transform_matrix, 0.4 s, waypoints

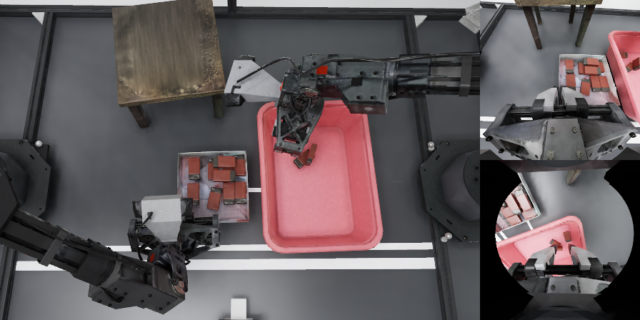R 104 -99 106, 7 0 -100, 96 -26 7, 28. L -31 110 54, 75 4 -66, 5 -100 1, 2. Camera -172 0 795, 29 -1 -96, 0 -100 1
right matrix: 0.263 0.962 0.073 0.104 0.965 -0.263 0.000 -0.099 0.020 0.071 -0.997 0.106; gripper: 0.028
left matrix: 0.661 0.053 0.749 -0.031 0.040 -0.999 0.036 0.110 0.750 0.006 -0.662 0.054; gripper: 0.002

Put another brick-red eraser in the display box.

right matrix: 0.104 0.991 0.082 0.111 0.995 -0.104 0.000 -0.119 0.009 0.081 -0.997 0.093; gripper: 0.027
left matrix: 0.661 0.054 0.749 -0.031 0.040 -0.999 0.036 0.110 0.750 0.006 -0.662 0.054; gripper: 0.000
